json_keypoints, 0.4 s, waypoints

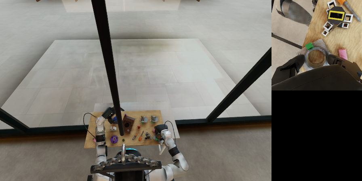R 275 -224 110, -25 19 -95, 92 35 -17, 49, tips -28 49 126, -29 106 125, -58 39 53. L 355 57 296, -22 -91 -34, 64 -40 65, 81, tips 19 29 126, 21 121 127, 46 35 50. Camera -75 -17 1056, 66 -4 -75, -5 -100 1
{"right": {"points": [305.8, -247.4, 224.1, 243.7, -236.3, 116.3, 306.8, -212.0, 104.4], "thumb": [-28.4, 49.1, 126.1], "index": [-29.4, 106.2, 124.5], "middle": [-57.7, 38.8, 53.5]}, "left": {"points": [381.0, 166.4, 337.0, 387.4, 36.5, 329.1, 322.1, 77.0, 262.9], "thumb": [19.2, 28.9, 126.3], "index": [20.8, 120.7, 126.6], "middle": [46.4, 35.0, 50.3]}}

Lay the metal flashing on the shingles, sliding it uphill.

{"right": {"points": [305.8, -251.8, 222.3, 266.4, -233.9, 109.9, 285.1, -227.1, 106.3], "index": [-29.4, 106.3, 124.5]}, "left": {"points": [380.8, 166.4, 336.9, 389.4, 35.5, 330.7, 320.6, 78.0, 260.6], "thumb": [19.1, 29.3, 126.4], "index": [20.6, 120.2, 126.7]}}
